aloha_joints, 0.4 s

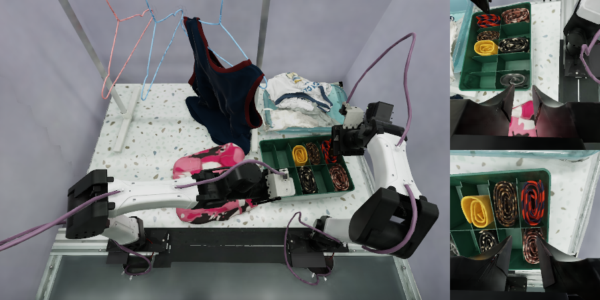R joints -21 77 62 -48 -12 -21, 283 -386 146, 47 4 -88, 6 -100 -1, 42. L joints -75 89 60 2 3 14, 126 -141 187, 19 -88 -45, -98 -11 -19, 30. Camera -107 12 854, 48 0 -87, 0 -100 0
[-1.303, 1.559, 1.056, 0.038, 0.057, 0.245, 0.35, -0.363, 1.348, 1.083, -0.844, -0.210, -0.366, 0.48]

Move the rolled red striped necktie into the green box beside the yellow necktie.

[-1.251, 1.310, 0.885, -0.104, 0.111, 0.274, 0.34, -0.423, 1.334, 1.006, -0.736, -0.282, -0.447, 0.47]
